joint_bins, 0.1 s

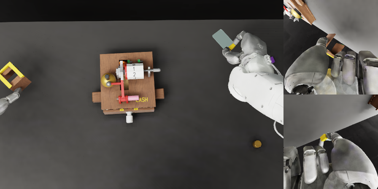R joints 97 -31 -54 61 -21 -33 -20, 603 -325 79, 34 21 -91, -53 85 0, 20, tips -47 -78 193, -44 -105 193, -23 -75 100, -5 -78 94, 15 -85 83. L joints 68 -59 -9 68 -51 -26 4, 549 358 98, 46 -54 -70, 75 66 -1, 60, tips -50 64 199, -48 136 199, -17 77 102, 2 78 96, 21 80 84. Camera 260 -6 1026, 23 -3 -97, -11 -99 0

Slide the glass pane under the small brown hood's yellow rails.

128 128 129 129 130 128 129 0 128 128 128 128 128 128 128 128 128 128 128 128 128 128 128 128 128 128 128 128 128 128 41 128 128 128 128 128 128 128 128 128 128 128 128 128 128 128
